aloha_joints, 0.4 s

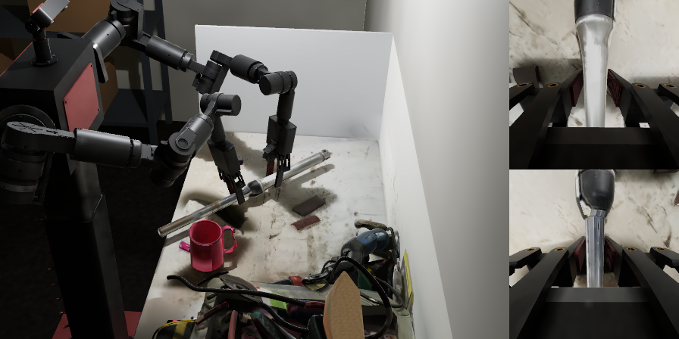R joints -15 94 39 -57 49 88 29, 442 78 43, 21 8 -97, 68 -73 9, 28. L joints 14 84 -51 -43 -60 99 89, 550 179 47, -11 -5 -99, -68 74 3, 38. Camera 660 -1506 1269, -8 81 -57, 99 10 0
[0.244, 1.459, -0.896, -0.748, -1.050, 1.724, 1.554, 0.44, -0.260, 1.633, 0.674, -0.987, 0.848, 1.535, 0.499, 0.33]

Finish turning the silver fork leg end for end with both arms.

[0.257, 1.462, -0.893, -0.753, -1.045, 1.713, 1.551, 0.00, -0.268, 1.638, 0.670, -0.977, 0.840, 1.521, 0.497, 0.00]
